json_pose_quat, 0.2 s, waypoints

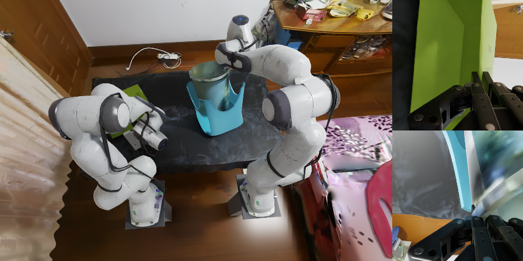R 627 -201 1008, 20 -3 -98, -5 100 -4, 5. L 430 400 831, 67 65 -35, 28 22 93, 9. Camera -197 42 1842, 46 -3 -89, -7 -100 0
{"right": {"position": [0.627, -0.201, 1.008], "rotation": [0.101, -0.025, 0.994, -0.018], "gripper": 0.005}, "left": {"position": [0.430, 0.400, 0.831], "rotation": [0.214, 0.334, 0.752, 0.526], "gripper": 0.009}}

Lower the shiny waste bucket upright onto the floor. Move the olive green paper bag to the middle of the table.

{"right": {"position": [0.660, -0.187, 1.084], "rotation": [0.106, -0.025, 0.994, -0.016], "gripper": 0.000}, "left": {"position": [0.427, 0.399, 0.827], "rotation": [0.210, 0.334, 0.757, 0.521], "gripper": 0.000}}
